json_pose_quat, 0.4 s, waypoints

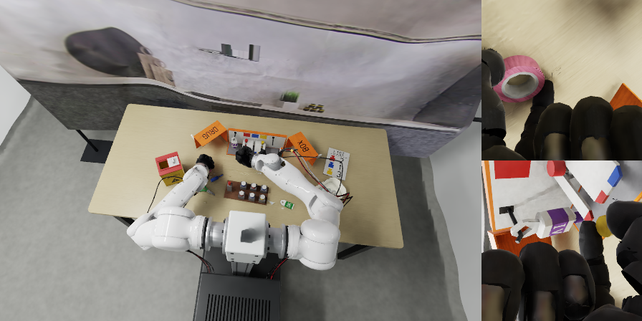R 524 32 73, 57 -16 -81, -35 -94 -6, 13, tips -32 -152 183, -17 -167 181, -25 -129 97, -21 -133 86, 2 -125 79. L 446 241 10, 0 1 -100, 100 9 0, 36, tips -41 124 202, -19 168 197, -20 121 109, -9 124 99, 0 122 84. Camera -181 10 1372, 46 3 -89, 10 -100 1
{"right": {"position": [0.524, 0.032, 0.073], "rotation": [0.028, 0.934, -0.176, 0.310], "gripper": 0.013, "thumb": [-0.032, -0.152, 0.183], "index": [-0.017, -0.167, 0.181], "middle": [-0.025, -0.129, 0.097], "ring": [-0.021, -0.133, 0.086], "little": [0.002, -0.125, 0.079]}, "left": {"position": [0.446, 0.241, 0.010], "rotation": [0.005, -0.674, -0.739, -0.002], "gripper": 0.036, "thumb": [-0.041, 0.124, 0.202], "index": [-0.019, 0.168, 0.197], "middle": [-0.020, 0.121, 0.109], "ring": [-0.009, 0.124, 0.099], "little": [0.000, 0.122, 0.084]}}

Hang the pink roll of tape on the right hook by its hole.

{"right": {"position": [0.524, -0.042, 0.075], "rotation": [0.025, 0.933, -0.182, 0.310], "gripper": 0.000}, "left": {"position": [0.447, 0.241, 0.011], "gripper": 0.000}}
